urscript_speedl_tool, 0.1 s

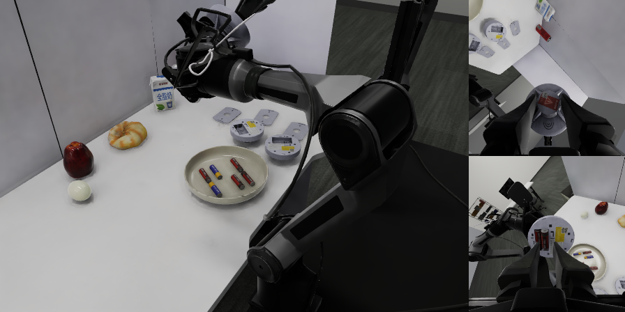R 14 238 764, -59 47 -65, -37 56 74, 21. L -34 274 723, 9 17 98, -69 -70 18, 43. Camera 651, 0 60 80, 100 1 0

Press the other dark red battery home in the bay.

speedl(in_tool([0.004, 0.001, 0.022, 0.00, 0.00, 0.00]), a=5) # right
rq_move(255) # right
speedl(in_tool([0.000, 0.000, 0.000, 0.00, 0.00, 0.00]), a=5) # left
rq_move(204) # left
